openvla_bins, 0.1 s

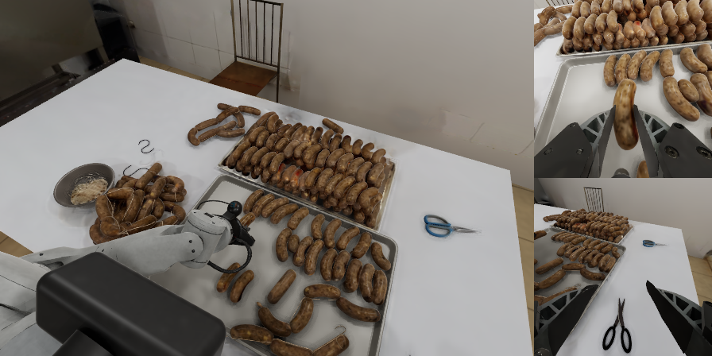R 356 362 483, 7 -27 96, 100 4 -6, 82. L -77 140 790, 24 7 97, 87 43 -25, 30. Camera 787, 0 -64 -77

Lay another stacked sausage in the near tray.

128 128 128 128 128 128 255 117 144 120 127 132 126 79
